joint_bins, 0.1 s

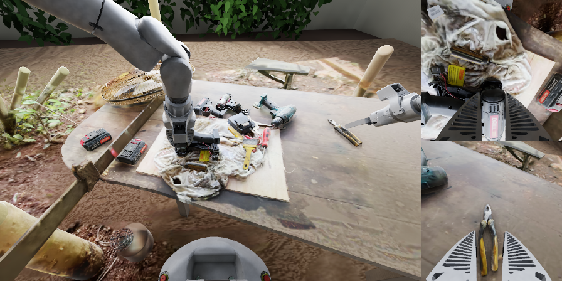R joints 67 -69 -152 -60 86 -20 28, 632 -622 73, 58 2 -82, 21 -97 12, 58. L joints -78 26 142 -111 -1 -8 -51, 509 138 84, 23 11 -97, -15 99 8, 49. Base. Head 0 45. Camera 47 24 559, 70 0 -71, 0 -100 0

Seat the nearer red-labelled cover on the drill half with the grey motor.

128 128 128 128 128 128 128 125 130 127 128 127 128 131 129 90 128 128 128 128 128
